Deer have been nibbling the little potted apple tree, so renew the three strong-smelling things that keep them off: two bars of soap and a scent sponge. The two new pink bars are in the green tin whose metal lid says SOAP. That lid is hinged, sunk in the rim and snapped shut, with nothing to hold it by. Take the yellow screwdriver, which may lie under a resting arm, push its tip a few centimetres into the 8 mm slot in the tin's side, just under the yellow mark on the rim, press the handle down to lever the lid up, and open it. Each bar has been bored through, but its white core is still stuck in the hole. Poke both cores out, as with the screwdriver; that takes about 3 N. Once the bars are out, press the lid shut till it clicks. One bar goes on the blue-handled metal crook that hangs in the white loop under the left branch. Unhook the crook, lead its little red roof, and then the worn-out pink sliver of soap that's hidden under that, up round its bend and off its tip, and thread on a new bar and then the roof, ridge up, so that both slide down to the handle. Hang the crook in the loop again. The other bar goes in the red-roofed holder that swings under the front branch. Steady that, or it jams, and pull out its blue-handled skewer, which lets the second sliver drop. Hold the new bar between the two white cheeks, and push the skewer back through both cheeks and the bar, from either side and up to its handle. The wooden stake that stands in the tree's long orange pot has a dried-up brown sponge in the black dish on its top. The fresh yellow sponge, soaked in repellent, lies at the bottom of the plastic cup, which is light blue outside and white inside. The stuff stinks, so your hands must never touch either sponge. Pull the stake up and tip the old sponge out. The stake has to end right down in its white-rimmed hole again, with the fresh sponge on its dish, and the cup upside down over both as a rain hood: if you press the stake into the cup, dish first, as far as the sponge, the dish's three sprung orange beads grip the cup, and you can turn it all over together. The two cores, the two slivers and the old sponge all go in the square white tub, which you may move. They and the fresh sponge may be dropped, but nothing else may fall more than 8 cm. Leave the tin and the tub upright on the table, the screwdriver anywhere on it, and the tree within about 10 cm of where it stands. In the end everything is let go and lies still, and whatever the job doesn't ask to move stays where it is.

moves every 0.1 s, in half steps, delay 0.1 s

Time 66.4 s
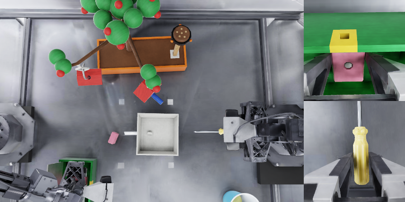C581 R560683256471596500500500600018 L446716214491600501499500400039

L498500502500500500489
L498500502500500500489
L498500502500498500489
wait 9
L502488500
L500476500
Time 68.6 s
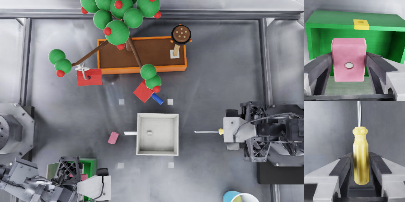C581 R560683256471596500500500600018 L453695220504600494509494401038

L623470562487480449490
L619470562489482448490
L619472562493486446490
L621474562497488442490
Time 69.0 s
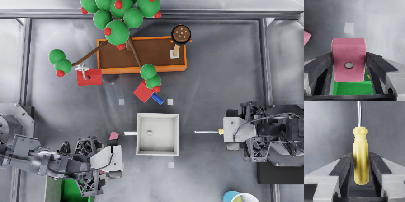C581 R560683256471596500500500600018 L474690232535593490519482403038

L617482558501492440490
L613486554505494438490
L594494545509498437490
L578498536511502437490
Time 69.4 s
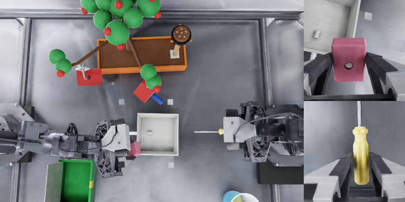C581 R560683256471596500500500600018 L493687243566575494518476404038

R484508497498500504490 L561504525515506441490
R466516496498500506490 L551506517517508443490
R456522494498502508490 L545508518517506445490
R454524492501502510490 L543506518517504445490
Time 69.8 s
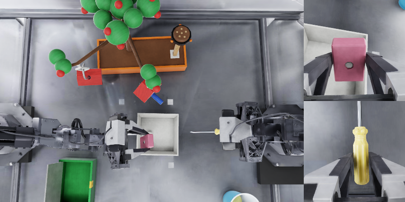C581 R556684256469595500500500600018 L503688248588548497508481402038

R452522492501502510490 L541508518519502445490
R452522494501500510490 L541506518519500445490
R468514496500500506490 L537504516517498449490
R484504499 L535500514516498451490
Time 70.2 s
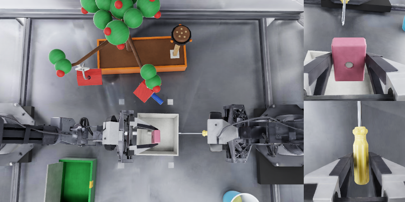C581 R549689255464593500501500600018 L509691252598519501502491400038

R494498498 L531492510512498459490
R496496500 L522490507510498469490
R496496500 L516488503507500482490
R496496500 L512488501503500490490
